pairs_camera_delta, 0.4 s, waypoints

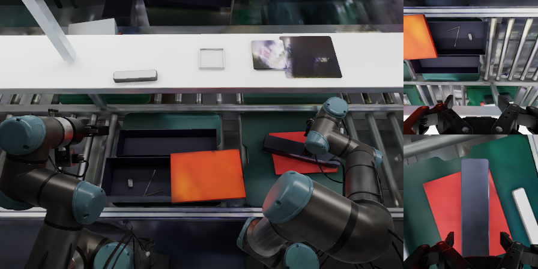R 449 47 1131, 2 45 89, -28 86 -43, 88. L -345 -14 811, 3 -5 100, -100 0 3, 88. Camera 1153, -2 -45 -89

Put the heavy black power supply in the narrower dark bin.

R: position x=+3 y=+23 z=+46 rotation rx=+0.0 ry=-0.2 rz=-0.4
